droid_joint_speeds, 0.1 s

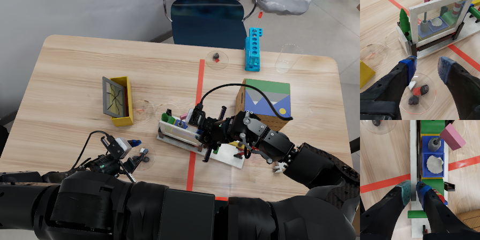R joints 40 37 -69 100 46 17 -54, 248 1 143, 13 50 -86, 97 -24 1, 6. L joints 2 -74 67 101 -43 6 -32, 195 161 138, 67 -60 -43, -67 -74 -2, 27. Camera -6 22 863, 38 5 -92, 13 -99 0

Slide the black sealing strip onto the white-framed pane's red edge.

[-0.04, -0.03, -0.02, -0.10, -0.05, 0.03, 0.09, 1.00, 0.00, 0.00, 0.00, 0.00, 0.00, 0.00, 0.00, 0.70]
